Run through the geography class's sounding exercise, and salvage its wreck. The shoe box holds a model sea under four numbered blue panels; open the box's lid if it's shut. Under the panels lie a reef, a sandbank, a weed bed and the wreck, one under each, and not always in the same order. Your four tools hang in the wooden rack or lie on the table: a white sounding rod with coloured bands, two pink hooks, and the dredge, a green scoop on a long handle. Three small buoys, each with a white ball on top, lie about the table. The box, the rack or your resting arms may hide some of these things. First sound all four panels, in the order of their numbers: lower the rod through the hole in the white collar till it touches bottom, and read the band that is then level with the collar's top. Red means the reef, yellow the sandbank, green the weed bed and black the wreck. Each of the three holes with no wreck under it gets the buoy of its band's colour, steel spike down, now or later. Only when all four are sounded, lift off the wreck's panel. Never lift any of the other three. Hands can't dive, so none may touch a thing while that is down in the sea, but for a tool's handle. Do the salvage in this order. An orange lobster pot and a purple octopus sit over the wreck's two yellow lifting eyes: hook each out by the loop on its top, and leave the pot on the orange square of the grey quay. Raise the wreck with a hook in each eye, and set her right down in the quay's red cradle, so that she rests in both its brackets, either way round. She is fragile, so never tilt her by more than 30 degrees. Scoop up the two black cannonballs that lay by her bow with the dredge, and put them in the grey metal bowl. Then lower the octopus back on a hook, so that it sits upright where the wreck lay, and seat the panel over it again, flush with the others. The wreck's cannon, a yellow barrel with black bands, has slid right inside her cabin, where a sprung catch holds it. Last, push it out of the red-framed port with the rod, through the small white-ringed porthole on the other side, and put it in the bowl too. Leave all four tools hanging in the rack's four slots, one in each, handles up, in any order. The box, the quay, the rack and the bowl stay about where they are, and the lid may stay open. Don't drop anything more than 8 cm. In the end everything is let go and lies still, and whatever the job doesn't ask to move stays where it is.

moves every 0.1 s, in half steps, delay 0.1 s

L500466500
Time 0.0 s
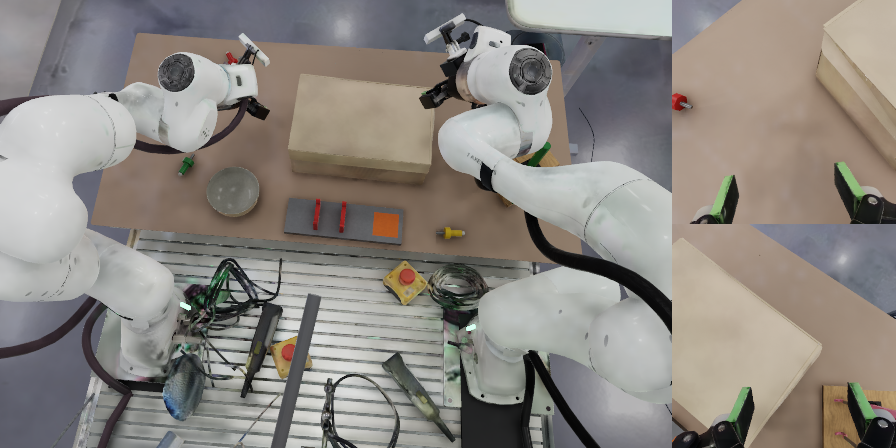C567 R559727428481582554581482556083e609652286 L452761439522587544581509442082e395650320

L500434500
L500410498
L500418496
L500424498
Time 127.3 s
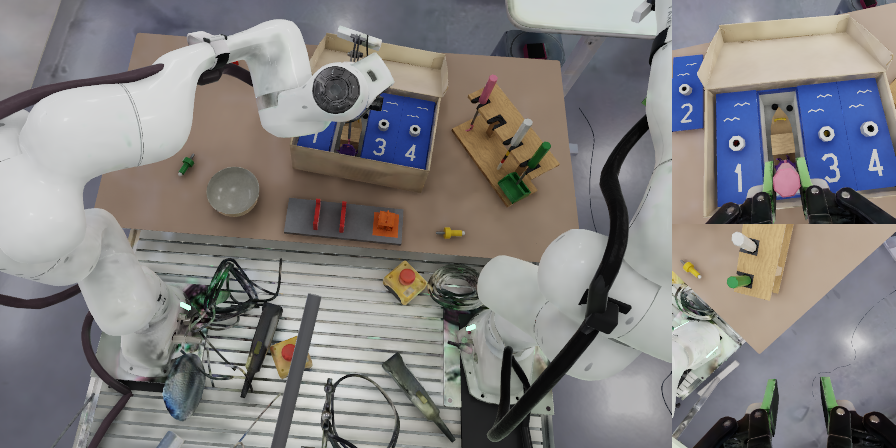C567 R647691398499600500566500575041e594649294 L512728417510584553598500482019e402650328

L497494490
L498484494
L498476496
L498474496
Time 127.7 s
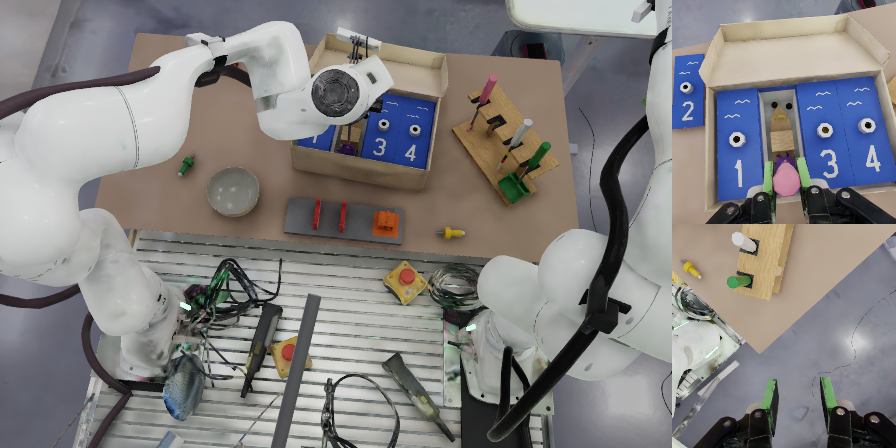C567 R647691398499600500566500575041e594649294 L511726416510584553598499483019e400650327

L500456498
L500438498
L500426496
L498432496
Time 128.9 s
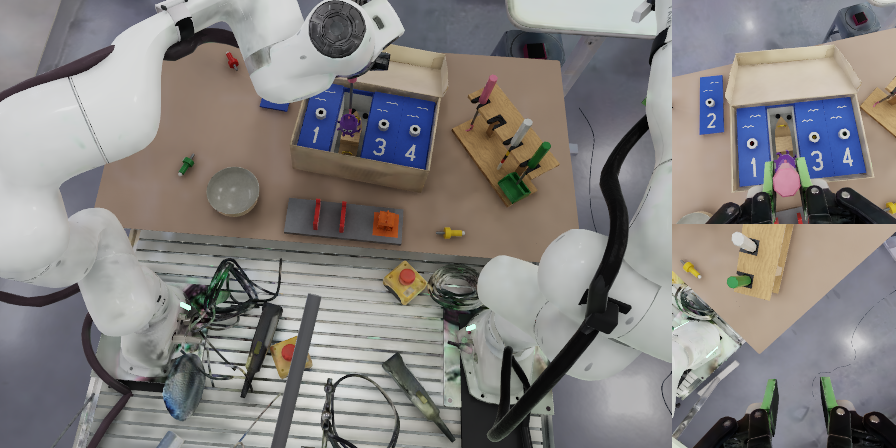C567 R647691398499600500566500575041e594649294 L511695416509584553598500483019e398650325

hold
hold
hold
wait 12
L470496508
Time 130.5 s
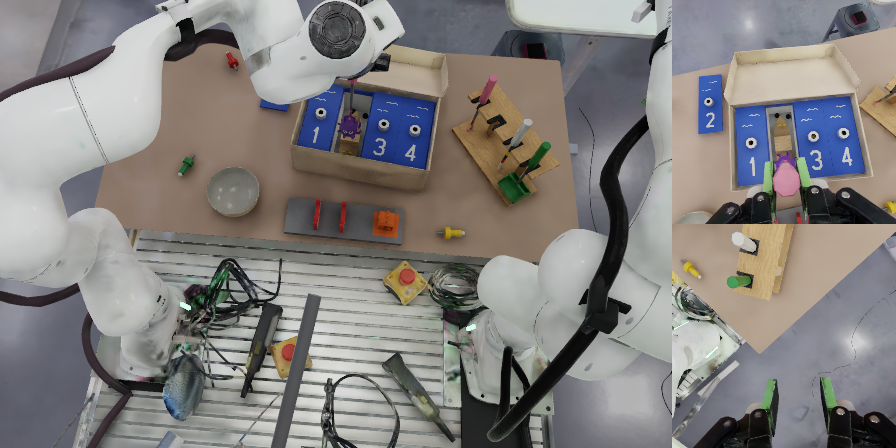C567 R647691398499600500566500575041e594649294 L511695415510584553598500483019e396650325

L443492513
L433490516
L441492513
L441496515
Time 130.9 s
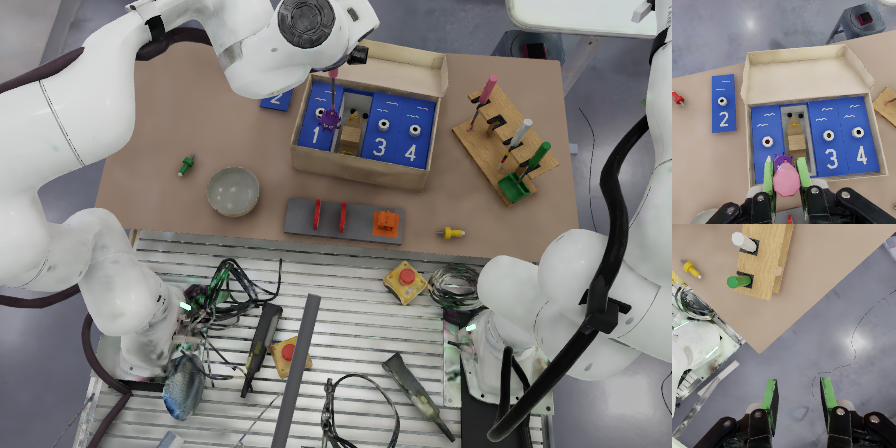C567 R647691398499600500566500575041e594649294 L498693418509585553599500483019e389651321

L443492515
L439490513
L439492513
L441494515498500502490
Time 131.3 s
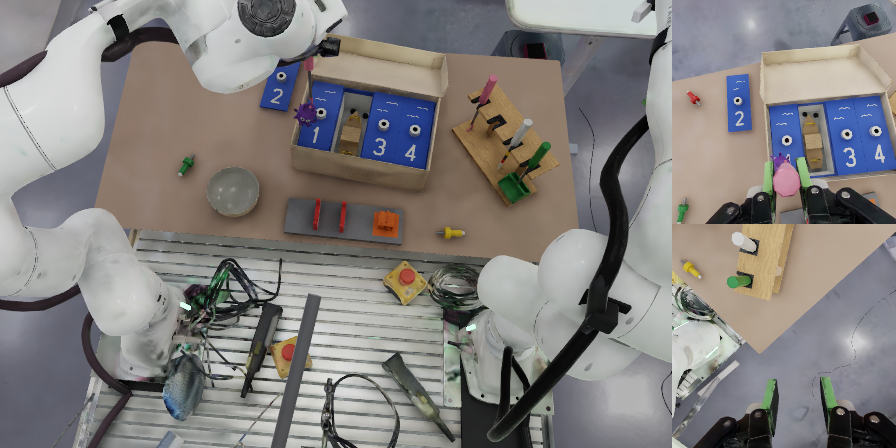C567 R647691398499600500566500575041e594649294 L486692421509585552599500483019e382652318

L441492515
L439492513
L439494513
L441508513
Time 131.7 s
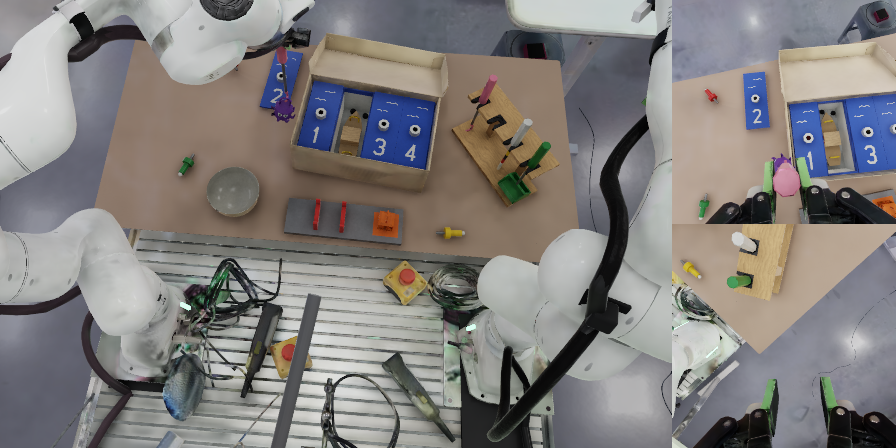C567 R647691398499600500566500575041e594649294 L473690424509585552599500483019e376654315

L445526515
L455528514
L474540507
L492558502
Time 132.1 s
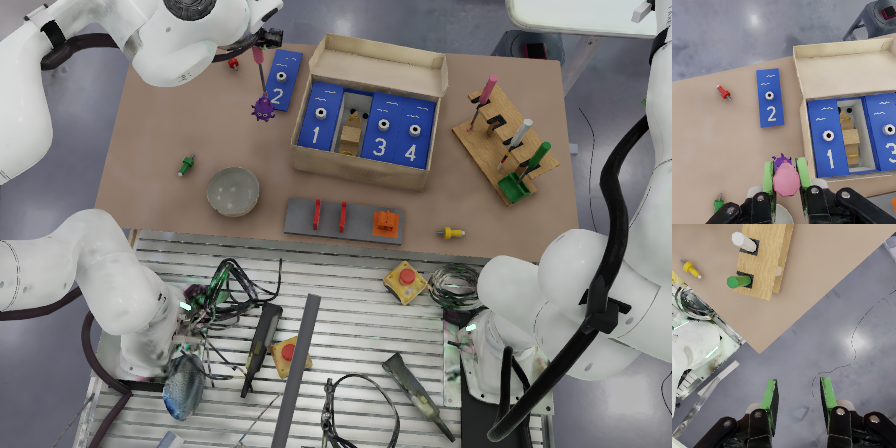C567 R647691398499600500566500575041e594649294 L464695425509585551599500483019e370656312

L498566504
L498560506
L498554502
L500558502
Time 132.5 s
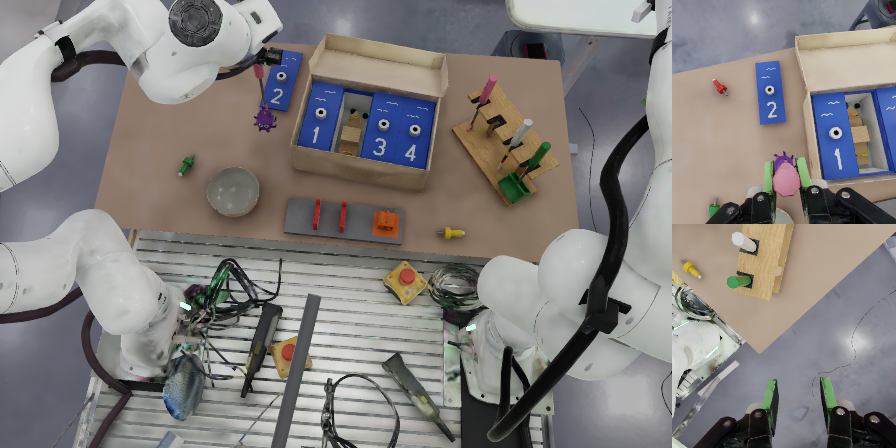C567 R647691398499600500566500575041e594649294 L464710425509586551599500483019e369656311

L500534504
L498522506
L500522504
L500530504
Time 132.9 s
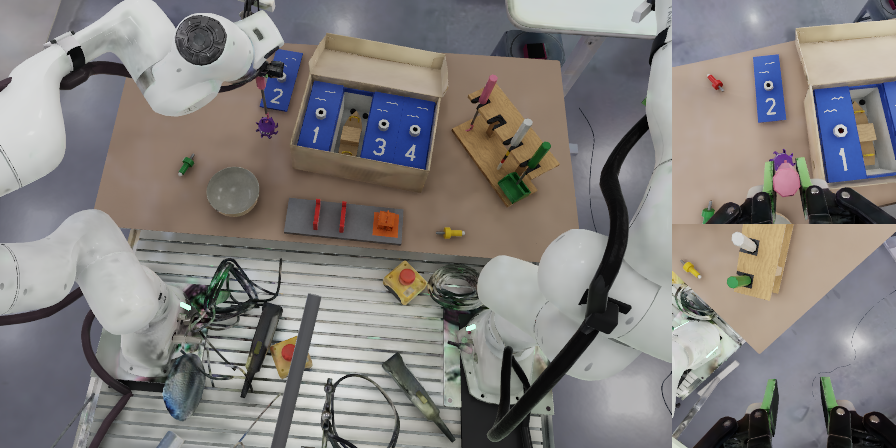C567 R647691398499600500566500575041e594649294 L464717425509585551599500483019e370656311

L500524504
L500516506
L500514504
L500514504
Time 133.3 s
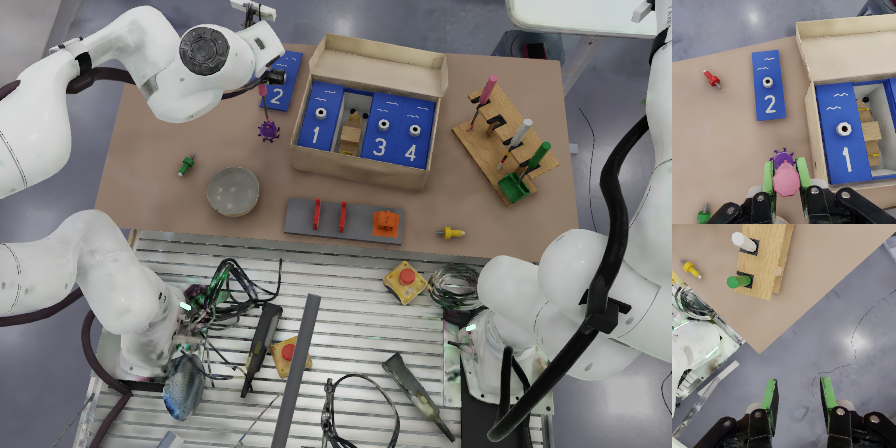C567 R647691398499600500566500575041e594649294 L464721425509585551598500483019e370656311

L500512504
L500512506
L500510506
L500504504
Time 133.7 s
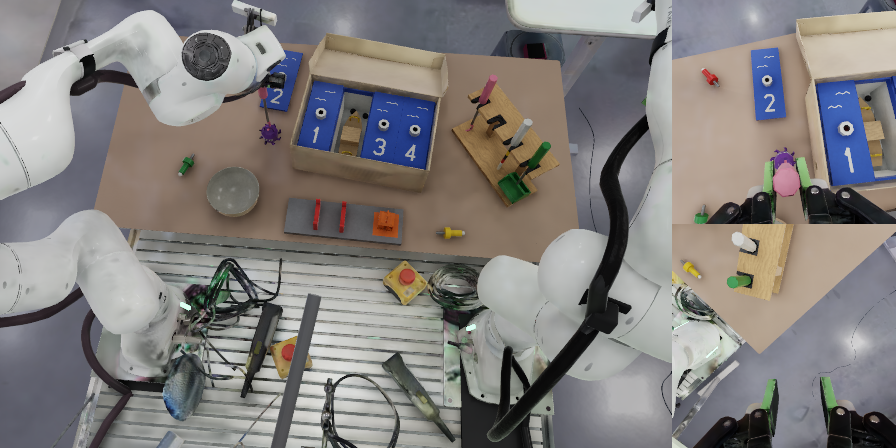C567 R647691398499600500566500575041e594649294 L464724426509585551598500483019e371656311

hold
L500498504
L500498504
L500498504
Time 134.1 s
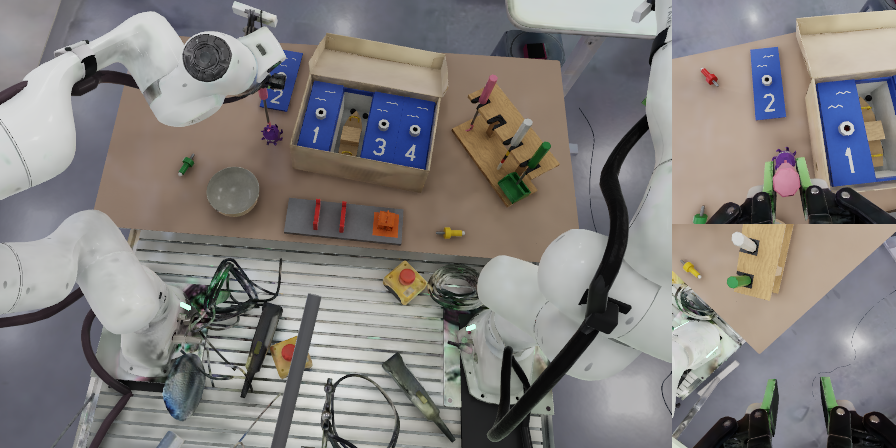C567 R647691398499600500566500575041e594649294 L464724426509585552598500483019e371656311

hold
hold
hold
hold
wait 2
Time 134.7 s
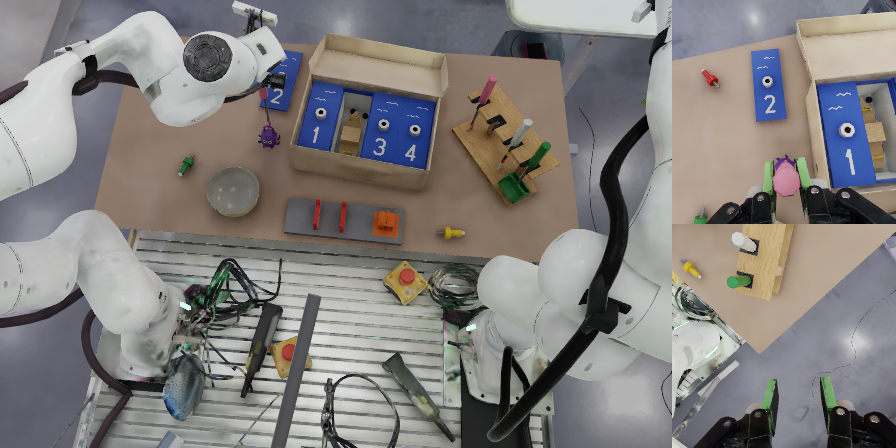C567 R647691398499600500566500575041e594649294 L464724426509585552599500483019e371656311

hold
hold
hold
hold
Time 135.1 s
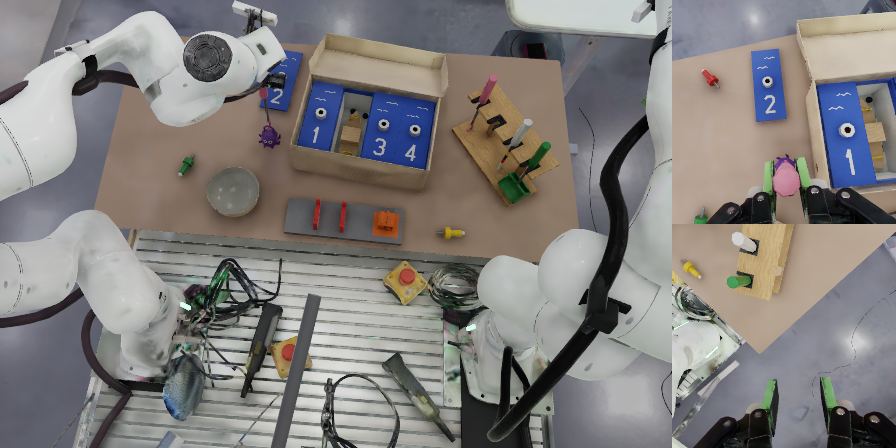C567 R647691398499600500566500575041e594649294 L464724426509585552599500483019e372656311

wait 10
L498518500
L498532502502498498490
L500532500
L500524500
L500518500
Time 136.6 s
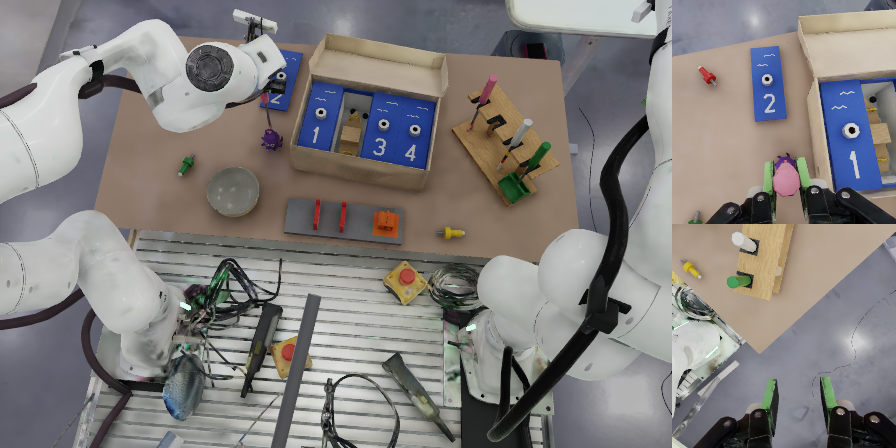C567 R647691398499600500566500575041e594649294 L464729426509585553599500484019e373655312

L500516500
L500514500
L498512500
L498514498
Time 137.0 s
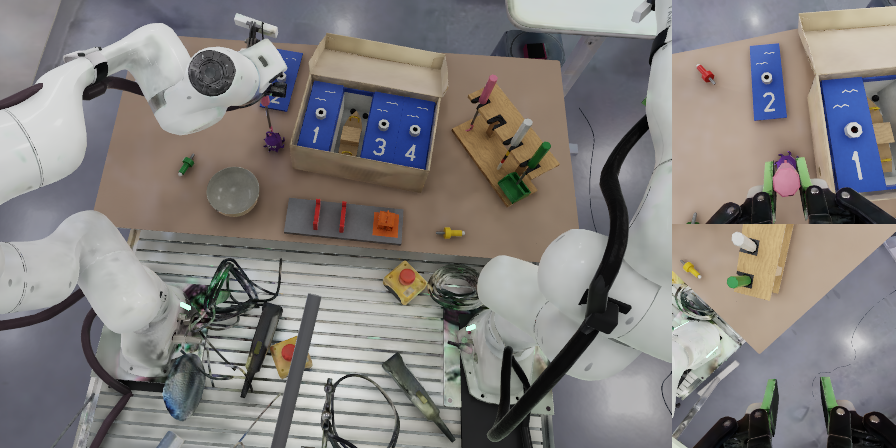C567 R647691398499600500566500575041e594649294 L464732426509584553599500484019e374655312

L500514500
L500512500
L500514500
L500508500
